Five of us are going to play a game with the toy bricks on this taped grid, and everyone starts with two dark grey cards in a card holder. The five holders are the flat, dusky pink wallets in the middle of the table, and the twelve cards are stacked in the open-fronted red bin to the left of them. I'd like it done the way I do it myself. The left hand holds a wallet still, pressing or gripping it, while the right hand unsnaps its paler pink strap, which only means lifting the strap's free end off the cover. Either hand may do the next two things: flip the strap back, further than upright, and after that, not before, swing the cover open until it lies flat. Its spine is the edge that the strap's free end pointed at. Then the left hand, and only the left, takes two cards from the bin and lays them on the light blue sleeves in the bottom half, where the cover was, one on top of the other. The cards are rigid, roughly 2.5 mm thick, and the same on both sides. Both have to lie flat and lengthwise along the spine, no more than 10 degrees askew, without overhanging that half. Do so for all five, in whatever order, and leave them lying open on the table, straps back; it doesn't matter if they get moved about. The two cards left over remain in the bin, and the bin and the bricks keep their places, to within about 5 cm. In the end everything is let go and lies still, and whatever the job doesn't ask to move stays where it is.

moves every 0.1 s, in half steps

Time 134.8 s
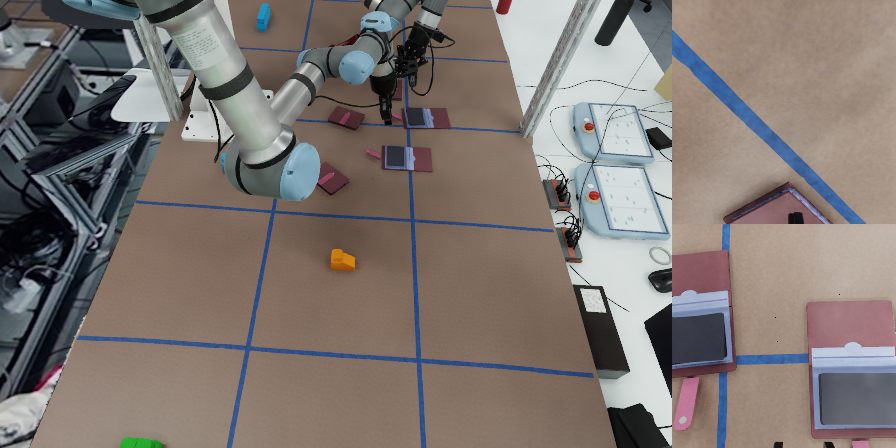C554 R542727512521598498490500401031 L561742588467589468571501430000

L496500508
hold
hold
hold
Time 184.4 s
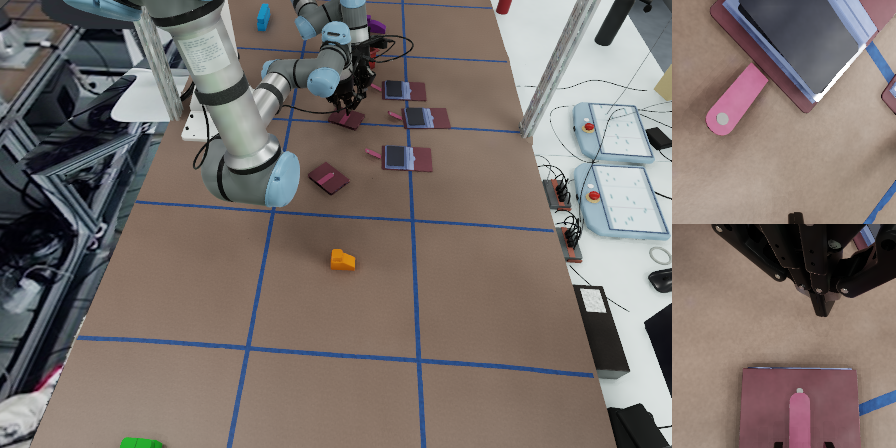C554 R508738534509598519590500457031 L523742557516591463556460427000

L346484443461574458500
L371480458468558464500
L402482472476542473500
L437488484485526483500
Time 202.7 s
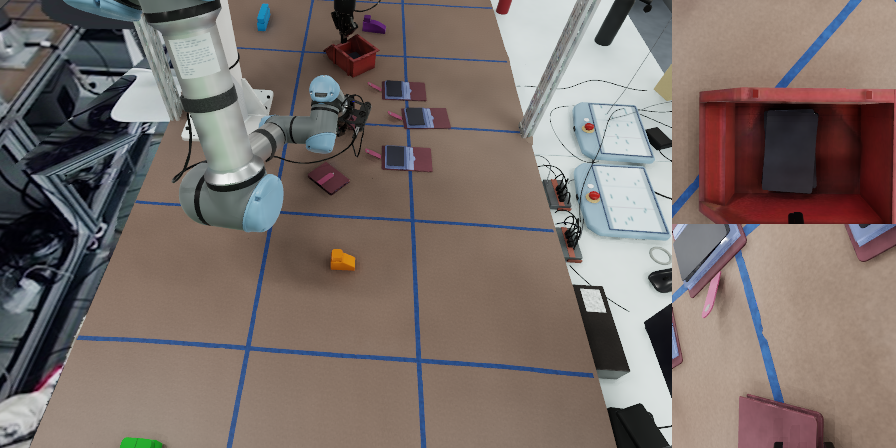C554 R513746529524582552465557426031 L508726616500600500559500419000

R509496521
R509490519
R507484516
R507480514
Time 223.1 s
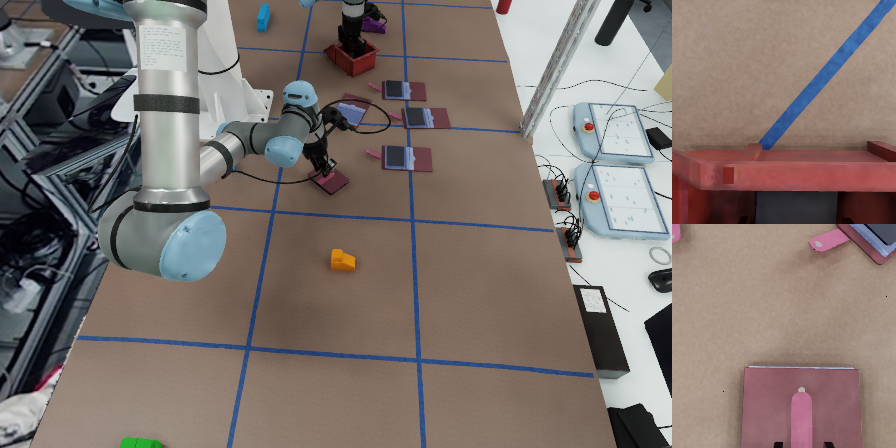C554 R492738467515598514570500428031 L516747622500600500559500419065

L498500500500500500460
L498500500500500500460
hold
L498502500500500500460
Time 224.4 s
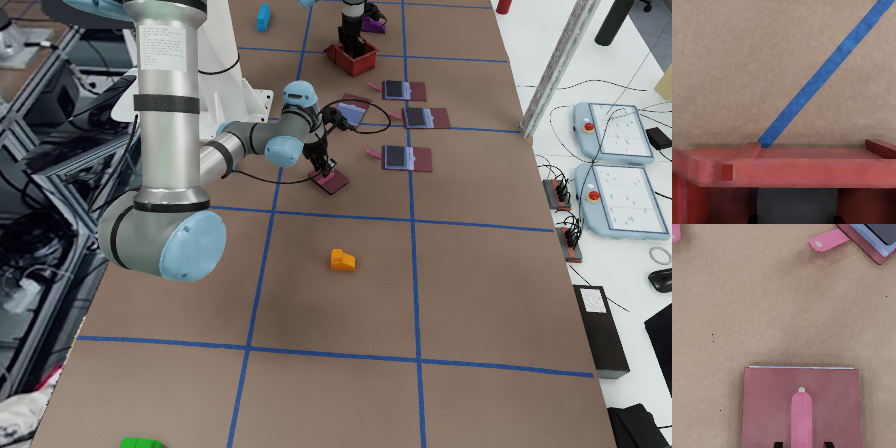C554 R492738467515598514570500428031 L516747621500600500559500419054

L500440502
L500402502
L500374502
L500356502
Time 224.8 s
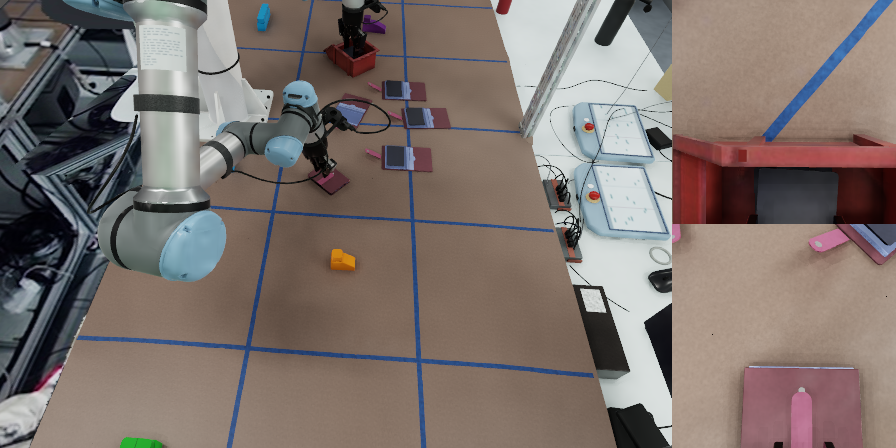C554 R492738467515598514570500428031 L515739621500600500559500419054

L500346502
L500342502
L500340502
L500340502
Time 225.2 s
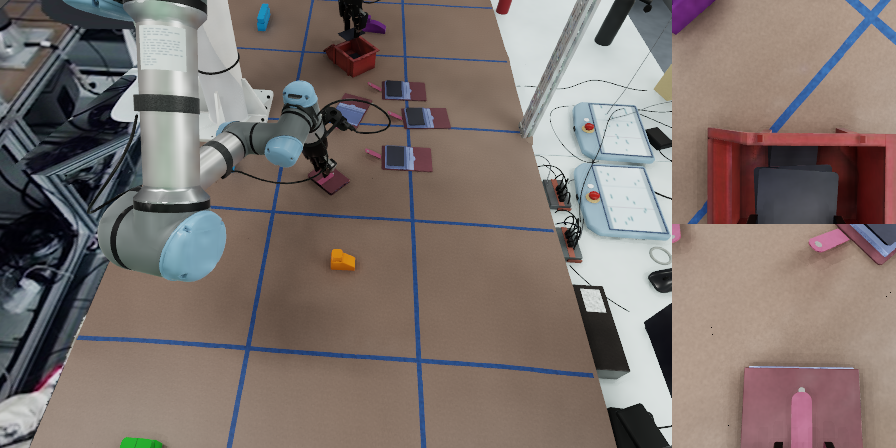C554 R492738467515598514570500428031 L516719622500600500559500419054

L500378500
L500416500
L500452500
L500474500
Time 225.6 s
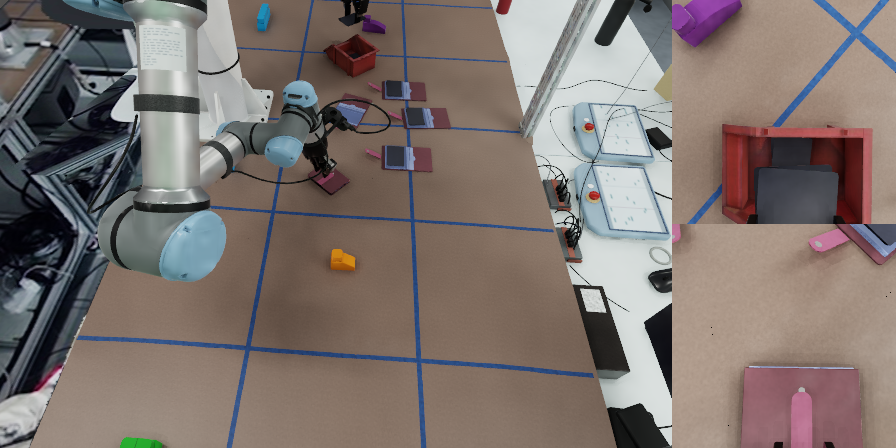C554 R492738467515598514570500428031 L515708622500600500559500419054

L500488498
hold
L502504498
L502508500
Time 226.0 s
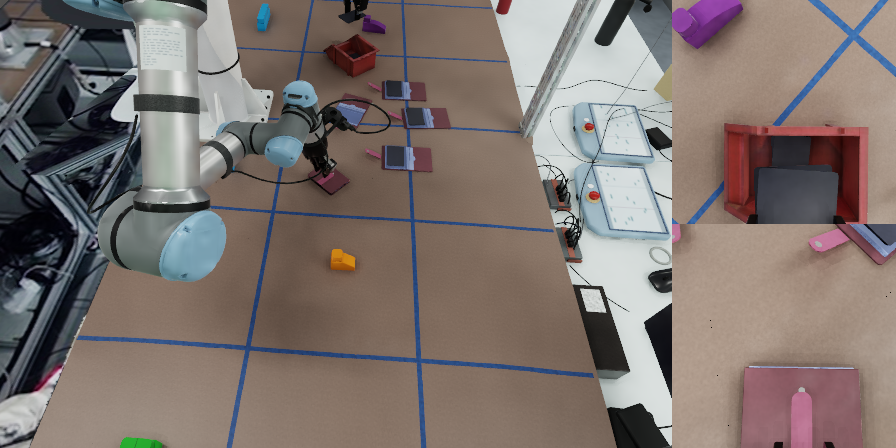C554 R492738467515598514570500428031 L515705622500600500559500419054

L502510500
L502510500
L500510500
L500510500
L500512500
L500512500
L500512500
L500512500
L502512500
L500512500
L500512500
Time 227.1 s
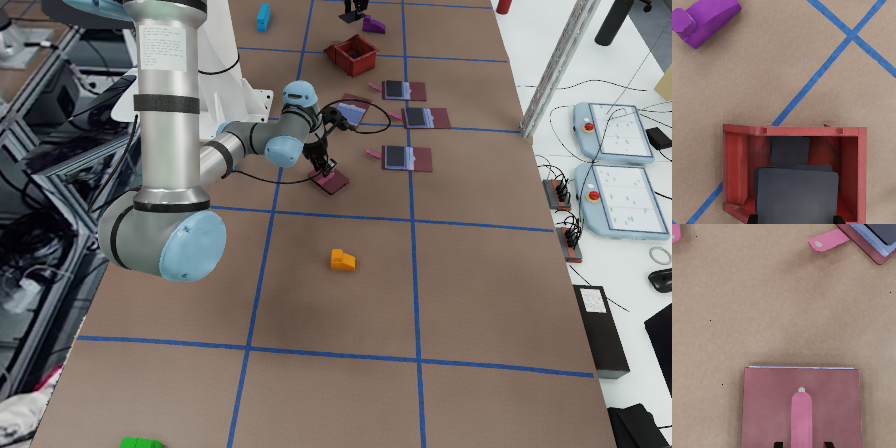C554 R492738467515598514570500428031 L516705622500600500559500419054

L500508500
L500508500
L500506502
L500506502
L500506500
L500506502
L504512492500504500490
L510530463502518500490
L521558419502536500490
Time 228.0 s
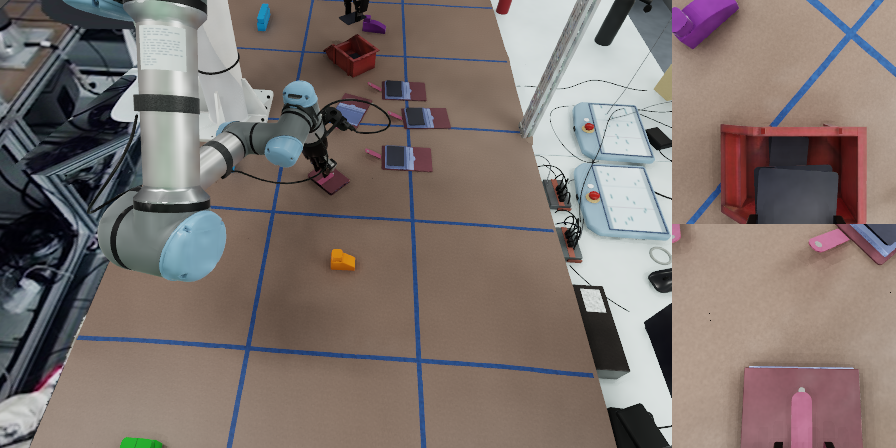C554 R492738467515598514570500428031 L516706621500600500558500419054

L528588362502560500490
L528612306502580502490
L519628256502596502490
L512604297500578502490
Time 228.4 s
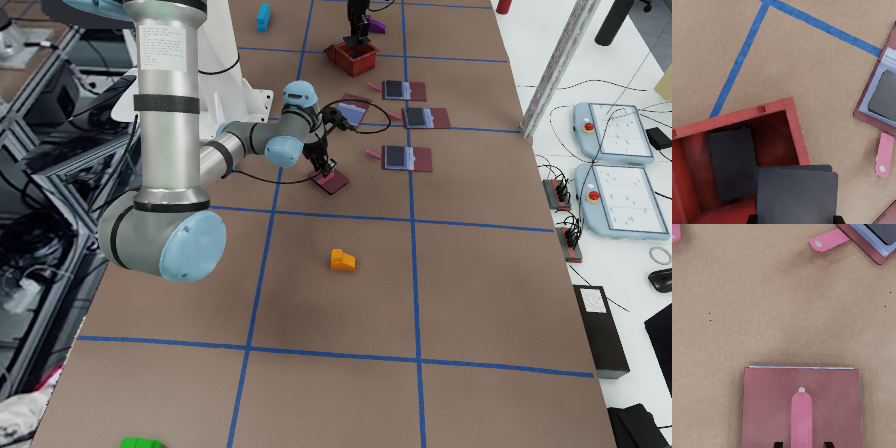C554 R492738467515598514570500428031 L520718600500600501530501405054

L496604272500584500490
L479598253500588500490
L478576301500570500490
L463572286500576500490
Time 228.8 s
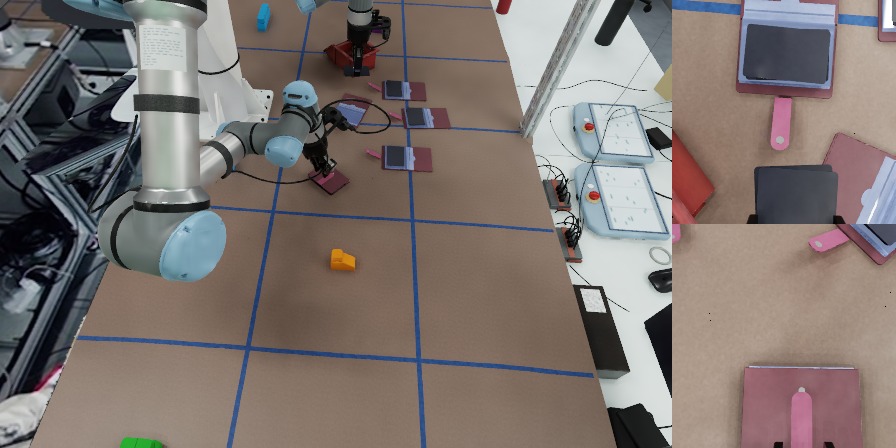C554 R492738467515598514570500428031 L519730573500600501497501400054

L453562288498574500490
L448554297498570500490
L452542333498556500490
L463528384500538500490
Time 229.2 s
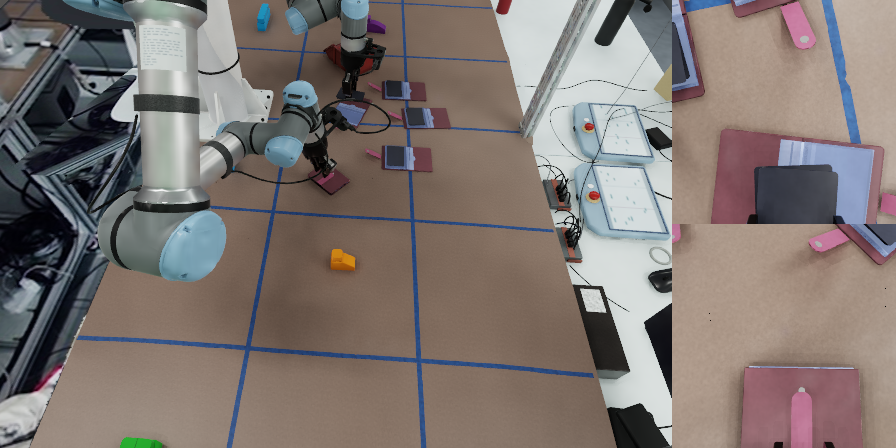C554 R492738467515598514570500428031 L514736550500600500469500405054

L476518429500522500490
L486512463500512500490
L493508480500506500490
L495506490
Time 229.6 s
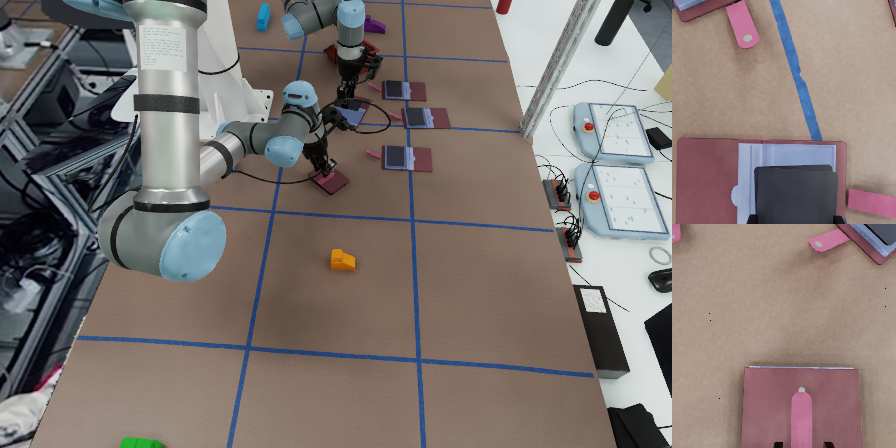C554 R492738467515598514570500428031 L512737544500600500462500407054

L498504494
L498504496
L498504496
L498504498
L498504498
L498504498
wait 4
L500512498
L500524498
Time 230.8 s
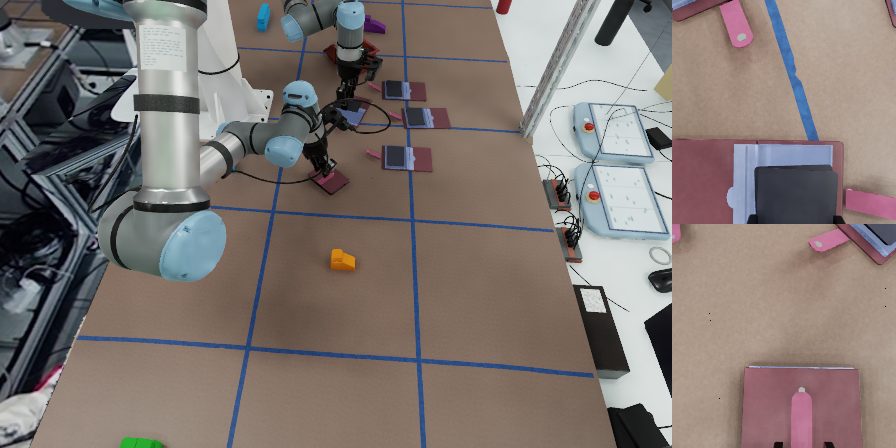C554 R492738467515598514570500428031 L511738543500600500462500408054

L500528496
L500534496
L500538496
L500536498
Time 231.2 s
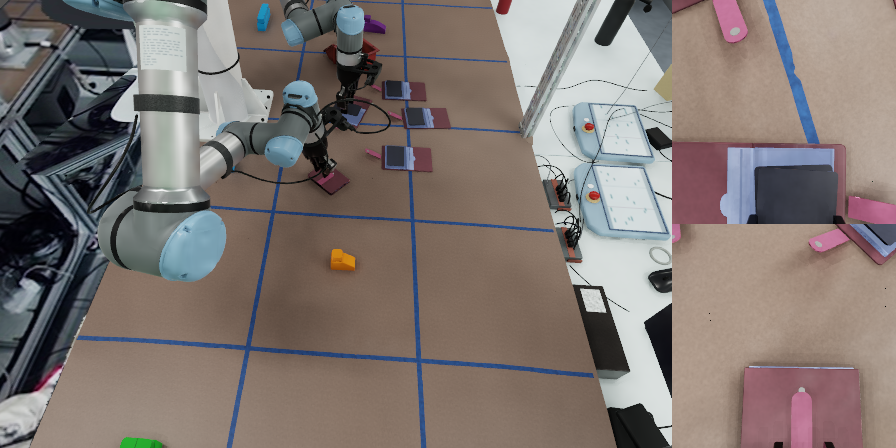C554 R492738467515598514570500428031 L511742543500600500462500408054

L500532498
L500528500
L500524500
L500520500
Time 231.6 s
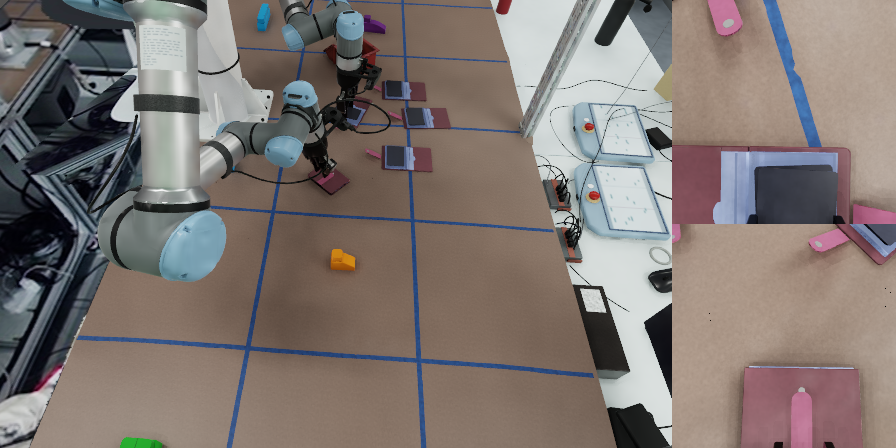C554 R492738467515598514570500428031 L511746543500600500462500408054

L500516500
L500514500
L500510500500500500514
L500506500500500500512
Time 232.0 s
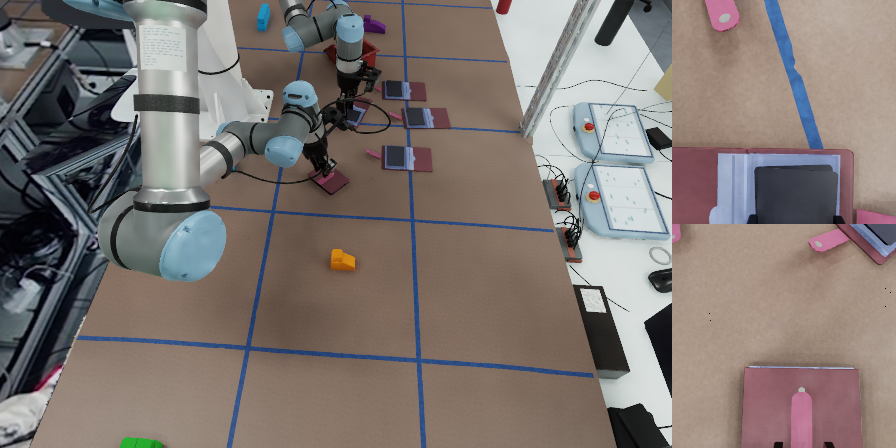C554 R492738467515598514570500428031 L511747543500600500462500408054

L500504500500500500512
L500502500500500500512
L500500500500500500512
hold
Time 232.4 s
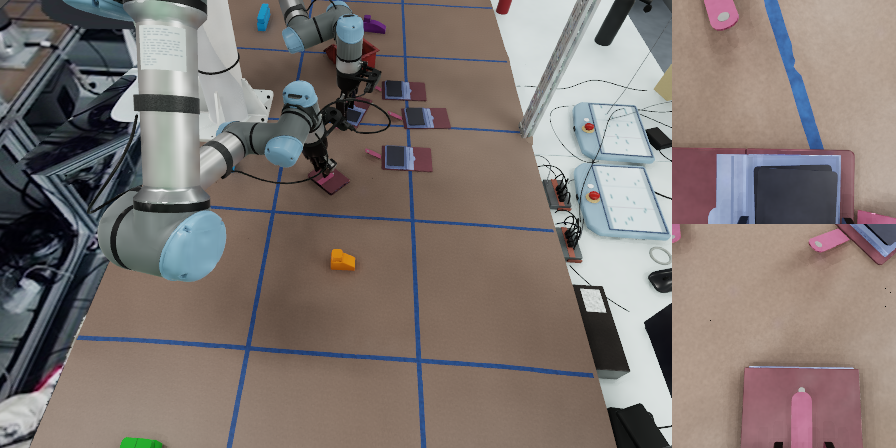C554 R492738467515598514570500428031 L511748543500600500462500408066

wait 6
L500488500
L500476500
L500448500500500500460
L502426502500500500460
L502396502500500500460
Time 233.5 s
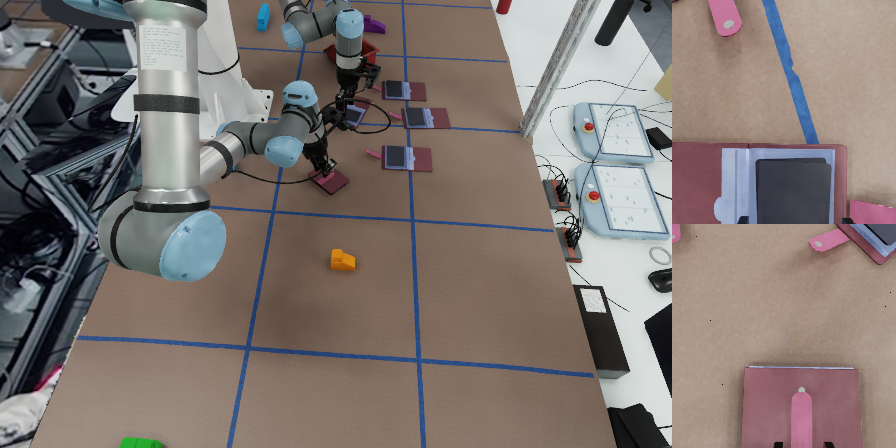C554 R492738467515598514570500428031 L511743543500600500462500408061

L502374502
L502396502500500500460
L502426502500500500460
L502458502500500500473
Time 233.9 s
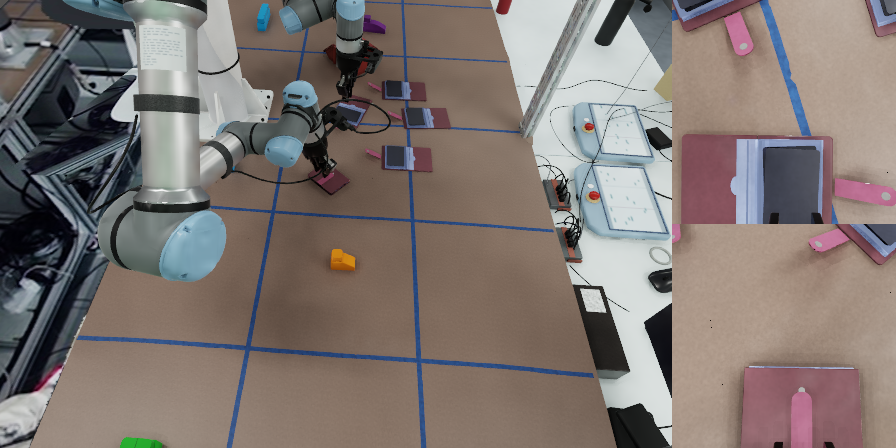C554 R492738467515598514570500428031 L511731543500600500462500408025

L502478502500500500475
L502492500500500500479
L502500500500500500491
L502506500
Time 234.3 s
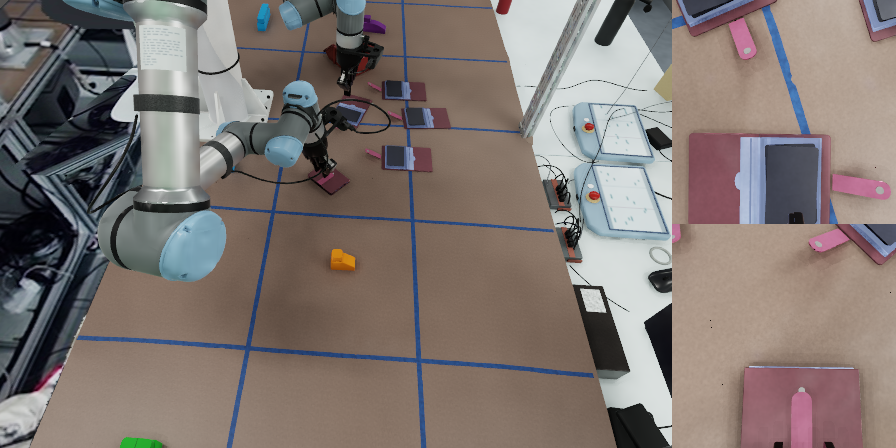C554 R492738467515598514570500428031 L511727543500600500462500408000

L502508500
L502510500
L502510500
L502510500
L500508500
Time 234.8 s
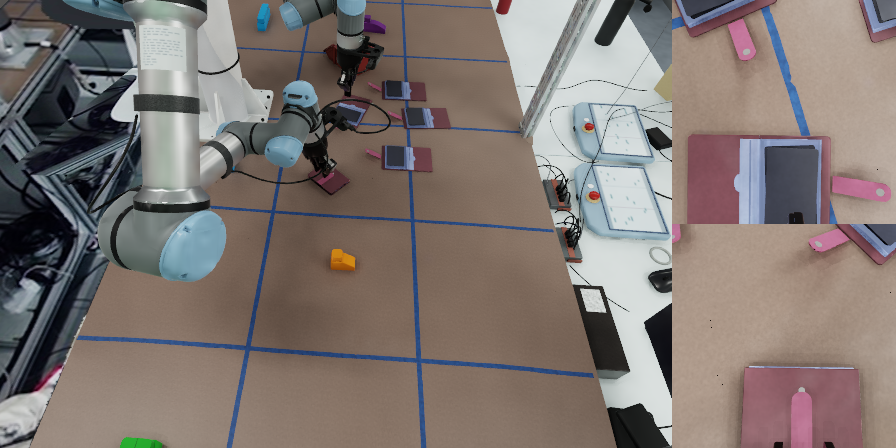C554 R492738467515598514570500428031 L511728543500600500462500408000

L500504500
hold
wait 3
L498502494
L496508474494498500500
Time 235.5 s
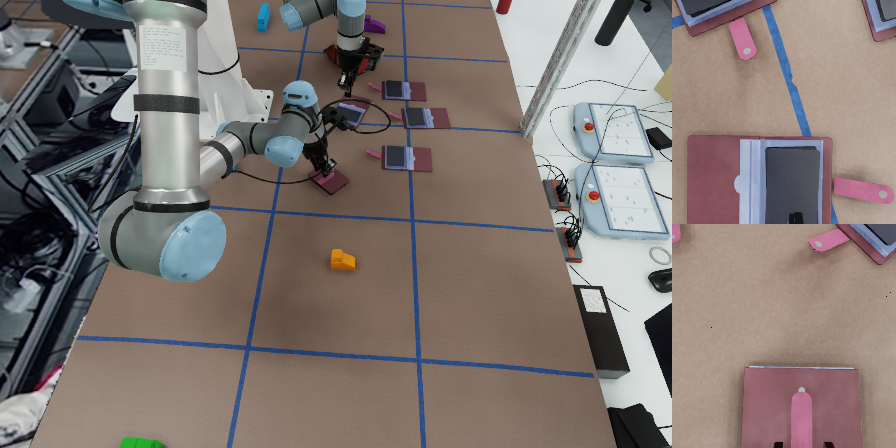C554 R492738467515598514570500428031 L511729543500600500462500408000

L495518446486494499500
L493530412478490499500
L489540380468486500500
L481548353460482500500
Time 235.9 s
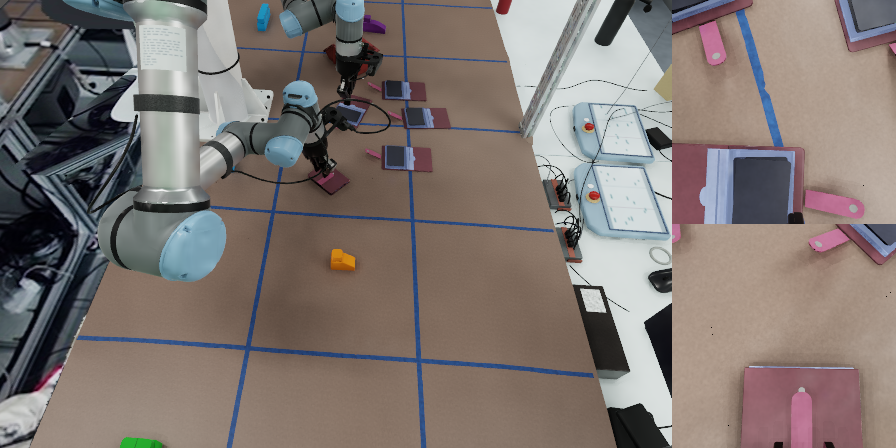C554 R492738467515598514570500428031 L511732534501600492465493407000

L474550331454478503500
L463550320450476505500
L455546316446474509500
L447540319445474511500
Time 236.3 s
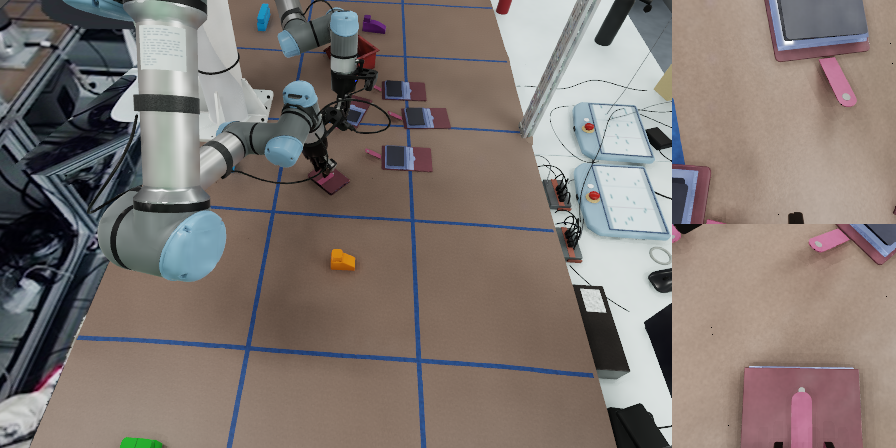C554 R492738467515598514570500428031 L507737515501597475473476407000

L440532329445474515500
L434524344447476517500
L436516364451478519500
L439510385457482519500
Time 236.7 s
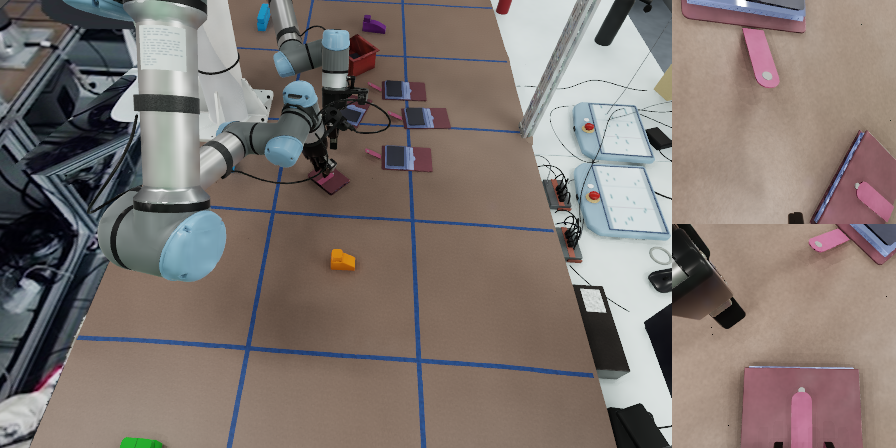C554 R492738467515598514570500428031 L500741495499589454485454412000

L447504411465486516500
L460500436473490514500
L474500460483494509500
L485498477490496505500
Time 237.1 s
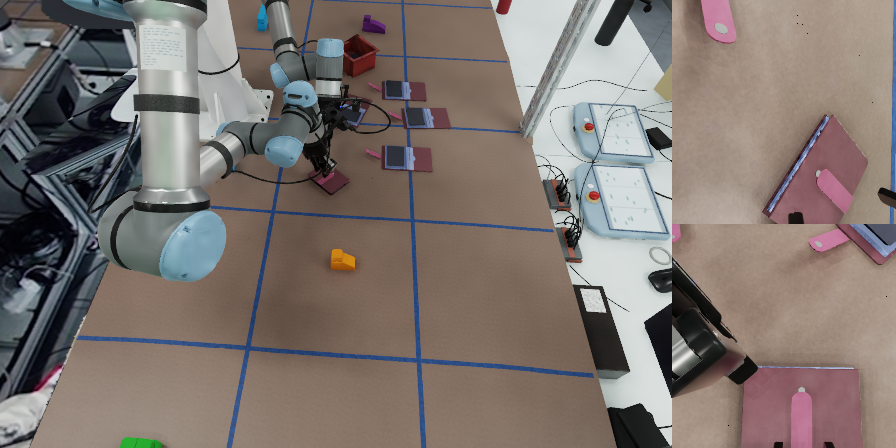C554 R492738467515598514570500428031 L494742485497581442493442419000

L491500489494498502500
L496498494
hold
hold
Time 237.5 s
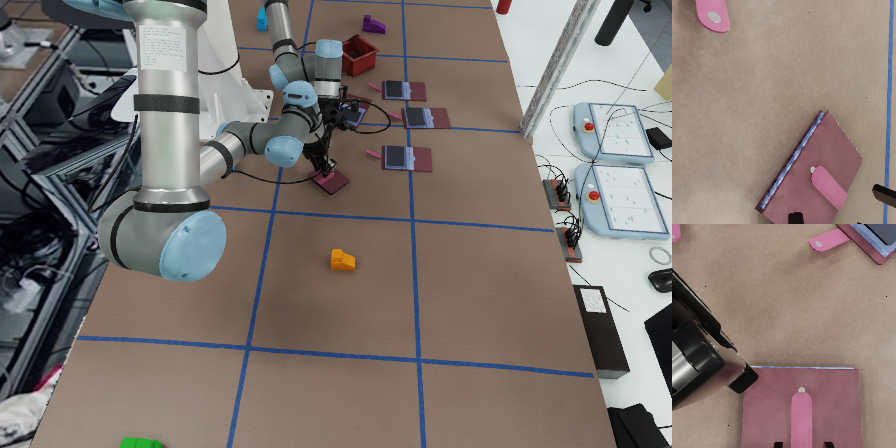C554 R492738467515598514570500428031 L493742484496580440495440420000

hold
hold
R506504506500500500494 L502510500
R511508511500500500494 L502518500
R513510511500500500494 L502520500
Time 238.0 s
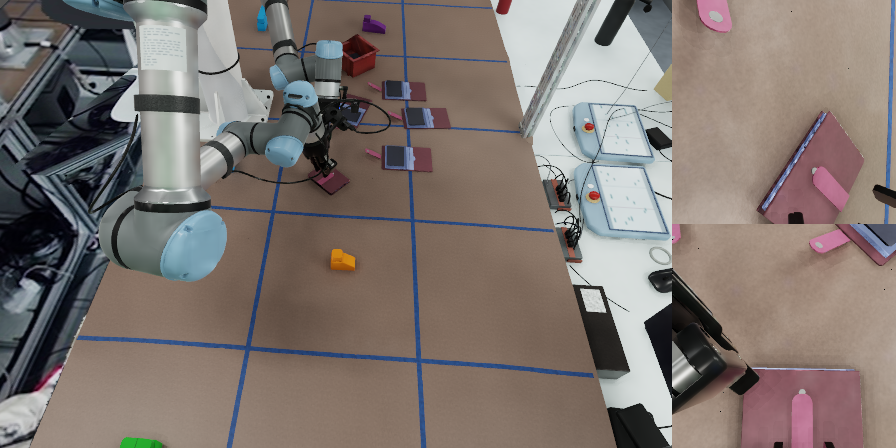C554 R492739468515598514570500428029 L493743484496580440495440420000

R515514513 L500520500
R515514513 L500520500
R515516513 L500520500
R513512511 L500516498
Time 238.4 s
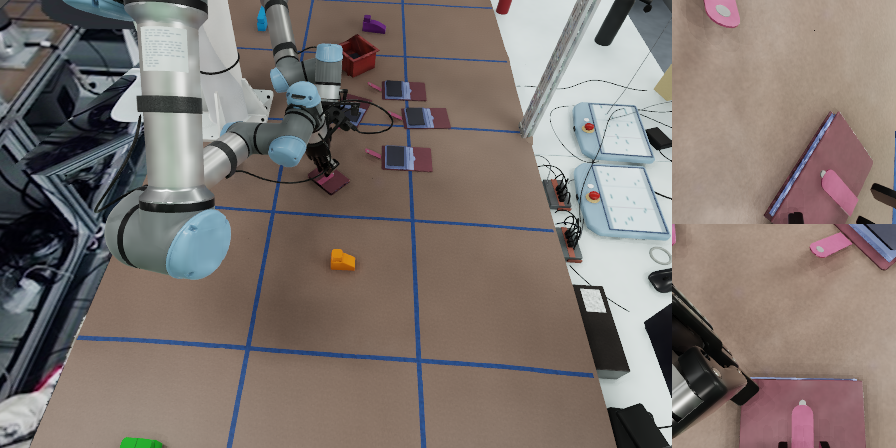C554 R494740469515598514570500428025 L493745484496580440495440420000

R511512509 L500510498
R511512509 L500506498
R508512508 L500504500
R508512508
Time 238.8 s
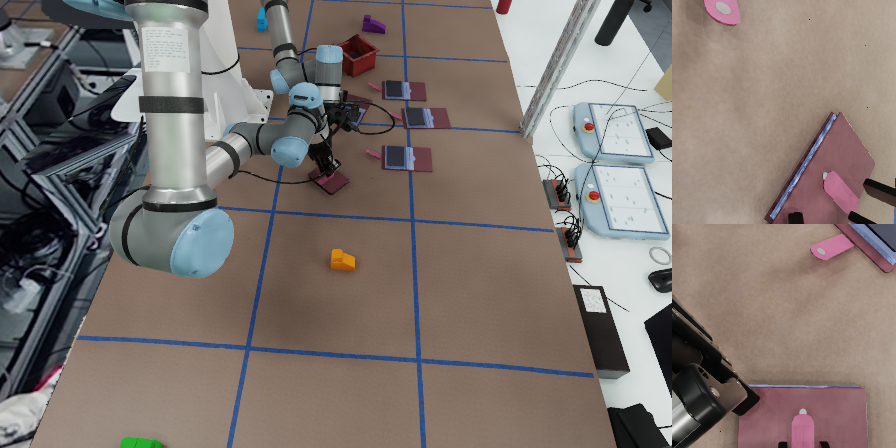C554 R495742470515598514570500428025 L493746483496580440495439421000

R508510508
R506510506
R506510506
R504510504
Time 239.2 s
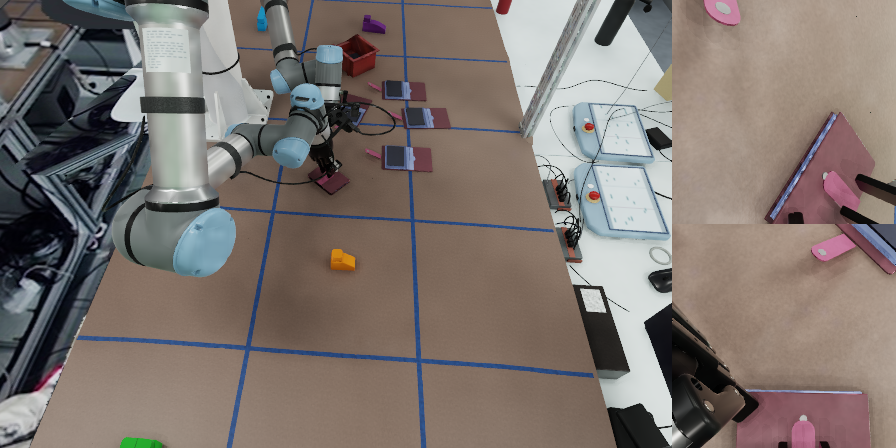C554 R496743471515598514570500428025 L493746483496580440495439421000

R504510504
R504510504
R504508504
R502508504
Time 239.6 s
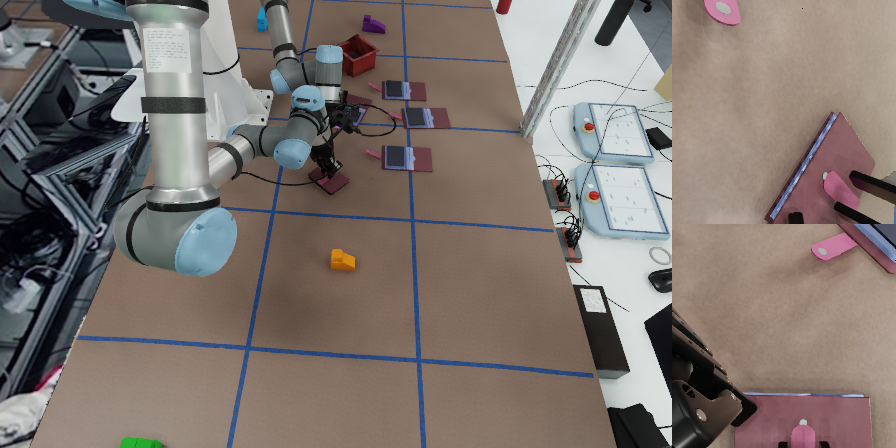C554 R496744471515598514570500428025 L493746483496580440495439421000

R502508502
R502508502
R502508502
R502508502
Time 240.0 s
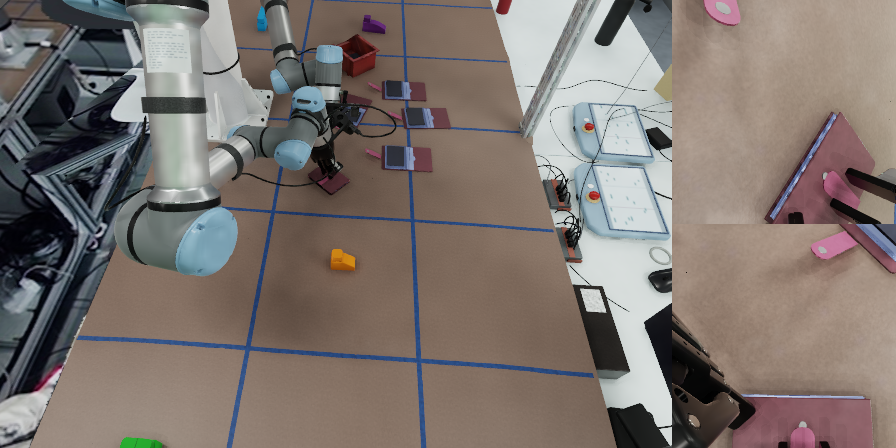C554 R497745471515598514570500428025 L493746483496580440495439421000

R500508502
R500508504
R500508504
R500506504
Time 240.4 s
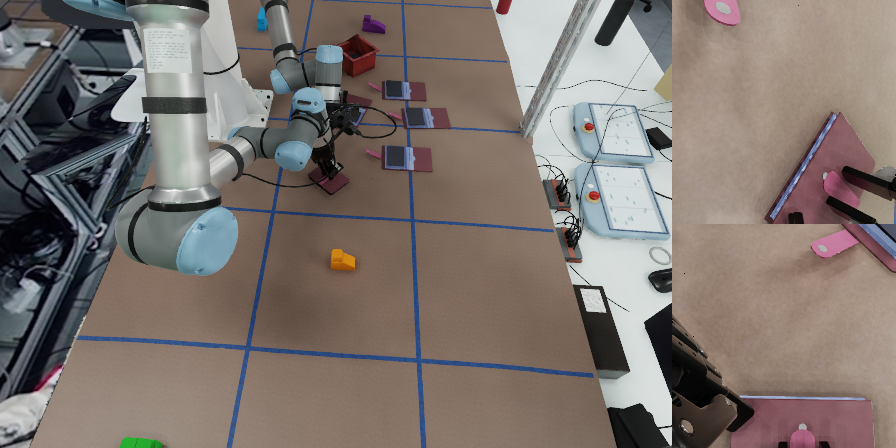C554 R497746471515598514570500428025 L493746483496580440495439421000

R500506502
R500504502
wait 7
R498500502
R498498502
hold
hold
hold
hold
R498500502500500500474
